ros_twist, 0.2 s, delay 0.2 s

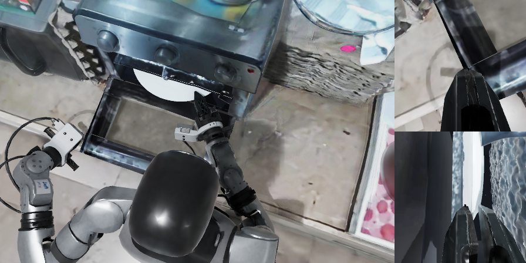R 320 77 106, 77 63 -8, 9 2 100, 8. L 129 328 82, 72 -10 -69, -39 -88 -27, 0. Camera -3 -33 950, 27 9 -96, 32 -95 0

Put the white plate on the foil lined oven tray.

right_twist: {linear: {x: 0.033, y: 0.004, z: 0.001}, angular: {x: -0.01, y: 0.00, z: -0.02}}
right_gripper: {position: 0.000}
left_twist: {linear: {x: 0.000, y: 0.000, z: 0.000}, angular: {x: 0.00, y: 0.00, z: 0.00}}
left_gripper: {position: 0.000}
